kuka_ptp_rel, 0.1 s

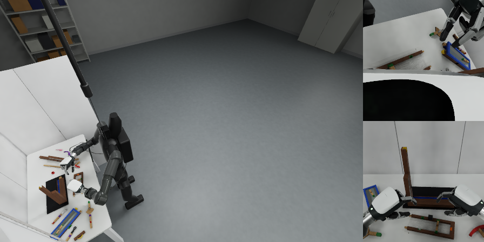R joints -18 -27 24 -14 -35 -9 16, 418 -30 151, -9 79 -61, 56 55 63, 45, tips -61 119 175, -55 187 167, -41 122 106, -58 127 97, -85 124 93. L joints -56 57 -104 -14 18 13 56, 408 101 152, 33 -62 -71, 43 -57 70, 40, tips -5 122 187, -5 182 181, 5 124 115, 24 130 113, 45 130 116. Camera -29 1224 1692, -37 -59 -72, -84 53 0

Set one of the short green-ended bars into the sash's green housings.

R: PTP_REL {A1 -2.28, A2 -0.43, A3 2.22, A4 0.62, A5 0.01, A6 -0.41, A7 1.59}
R: GRIP(37.1)
R: SET_thumb({thumb_x 0.3, thumb_y 1.5, thumb_z -0.2})
R: SET_index({index_x 0.2, index_y -1.4, index_z 0.0})
L: PTP_REL {A1 3.73, A2 0.83, A3 4.12, A4 -0.51, A5 -0.49, A6 -0.25, A7 -0.09}
L: GRIP(50.1)
L: SET_index({index_x 0.0, index_y 1.0, index_z 0.1})
